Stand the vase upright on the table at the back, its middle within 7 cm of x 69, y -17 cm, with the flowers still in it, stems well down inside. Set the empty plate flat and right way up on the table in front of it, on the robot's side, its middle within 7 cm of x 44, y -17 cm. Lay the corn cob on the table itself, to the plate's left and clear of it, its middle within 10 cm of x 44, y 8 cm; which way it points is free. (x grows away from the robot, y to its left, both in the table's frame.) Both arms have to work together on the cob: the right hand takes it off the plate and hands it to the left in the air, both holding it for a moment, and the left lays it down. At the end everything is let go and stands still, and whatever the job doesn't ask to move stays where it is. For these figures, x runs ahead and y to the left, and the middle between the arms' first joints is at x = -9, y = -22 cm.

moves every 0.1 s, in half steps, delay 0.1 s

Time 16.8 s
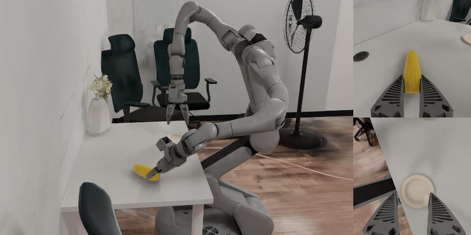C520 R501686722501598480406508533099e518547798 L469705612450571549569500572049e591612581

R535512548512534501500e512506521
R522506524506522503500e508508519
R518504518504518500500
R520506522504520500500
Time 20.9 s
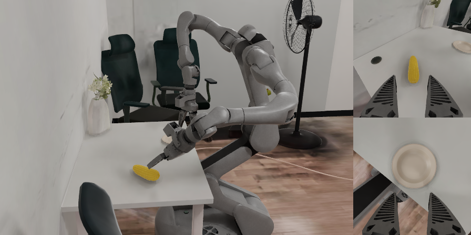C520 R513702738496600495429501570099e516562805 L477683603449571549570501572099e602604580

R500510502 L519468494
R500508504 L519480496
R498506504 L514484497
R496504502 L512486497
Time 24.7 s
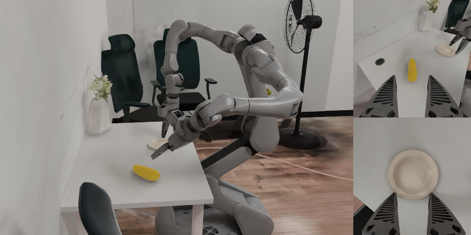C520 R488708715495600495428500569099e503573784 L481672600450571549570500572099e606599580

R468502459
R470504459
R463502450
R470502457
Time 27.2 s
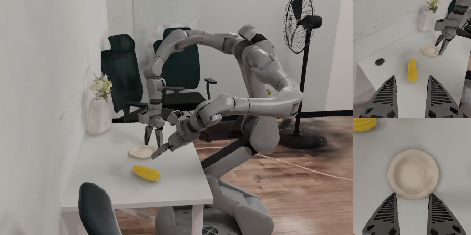C520 R467708692495600495428500569099e499583760 L481672600450571549570500572099e606599580

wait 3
R501490512500502502500
R502482524498502504500
R487472549493504511500
R477468566488504519500
R475468570488506519500
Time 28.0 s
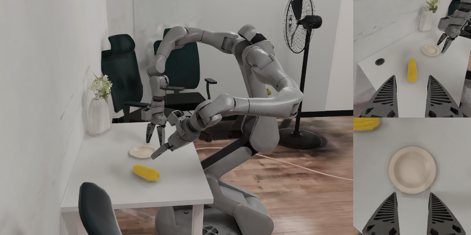C520 R469705697492599491428500569099e500579769 L481672600450571549570500572099e606599580

R473472568486508519521
R466478573484508520521e541504625
R466480575484508520512e553516628
R479488548489508513500
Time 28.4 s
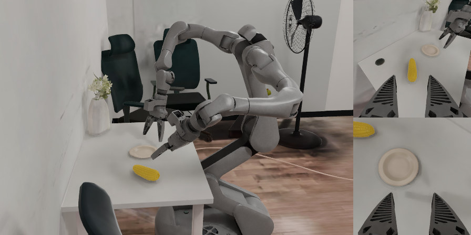C520 R464701710478596482430497571118e506576791 L481672600450571549570500572099e606599580

R481492548489508513500
R468490561486506519500
R466488573484508520500
R477490544489508511500
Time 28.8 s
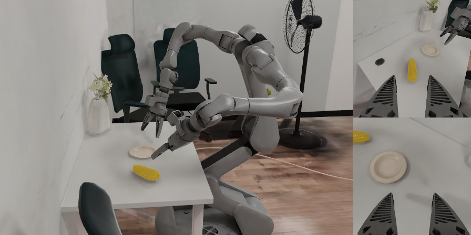C520 R459699721467591475432495573119e515579808 L481672600450571549570500572099e606599580

R476490542489508511500
R466490557486506519500
R465492571482508520500e601546573
R475490544487506513500e568534545
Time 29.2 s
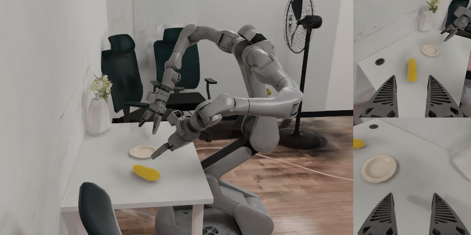C520 R455698729458585470434494575119e526583819 L481672600450571549570500572099e606599580

R481500546489508511500
R470498555486506517500
R465498569482508518500
R477500548489508511500
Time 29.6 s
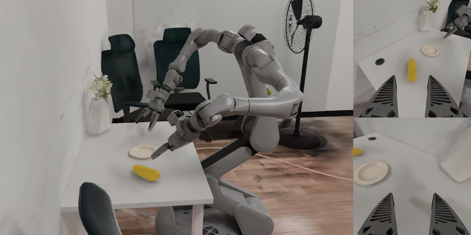C520 R448696740446575462437494577119e542590828 L481672600450571549570500572099e606599580

R477502546489508511500
R466500555486506517500
R463504571484508518500
R477504546489506511500
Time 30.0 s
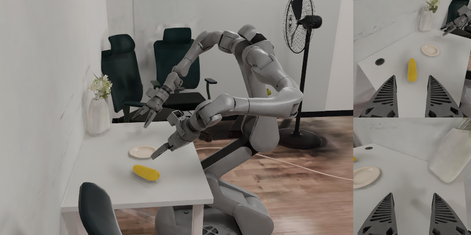C520 R441695749437565458440495580119e552594831 L481672600450571549570500572099e606599580

R477508546491504511500e504498500
R464504553486504517500e492498499
R444486559485506525500
R472498535491504513500
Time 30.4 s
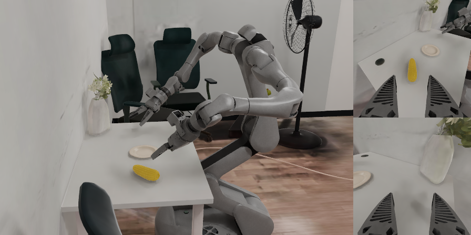C520 R434695760429554454444496582119e554596831 L481672600450571549570500572099e606599580

R476508534491502511500
R455500542486504517500
R450508551484506518500
R479516530491502511500
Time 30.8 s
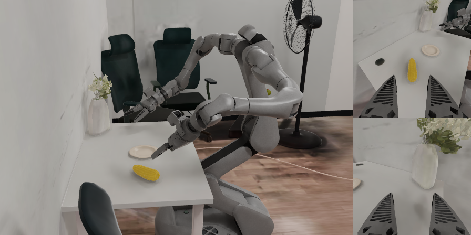C520 R426693767423543453446496584119e550599830 L481672600450571549570500572099e606599580

R476518522493500511500
R453506523488504515500e461550472
R456510522488504515500
R471514509491500511500
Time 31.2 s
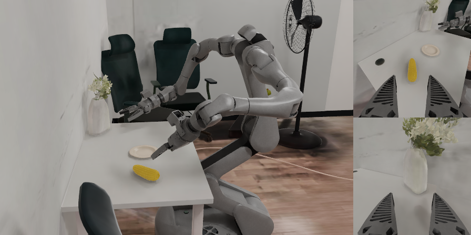C520 R416693774417529452449498586119e543608825 L481672600450571549570500572099e606599580

R478514504495500508500
R480514500495500506500
R478506498495500506500
R484508498
